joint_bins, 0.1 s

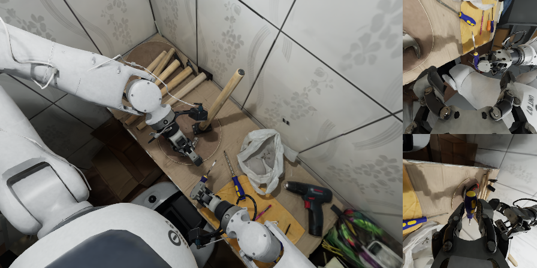R joints -143 54 133 -131 -103 -4 -10, 227 39 174, -12 76 -64, -19 61 77, 27. L joints 106 44 -94 -128 -79 -12 -34, 285 131 224, 0 -72 -70, -1 -70 72, 120. Camera 232 30 840, 20 21 -96, 73 -69 0

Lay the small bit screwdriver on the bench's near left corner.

128 128 128 128 128 128 128 0 128 128 128 128 128 128 128 255
